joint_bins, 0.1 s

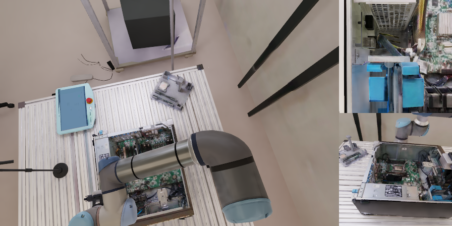R joints 90 -73 95 -112 -90 -87, 583 121 170, -3 1 -100, -100 7 3, 26. Camera 296 37 1114, -8 -28 -96, -96 27 0

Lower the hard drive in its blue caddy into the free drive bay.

128 128 128 128 128 128 0
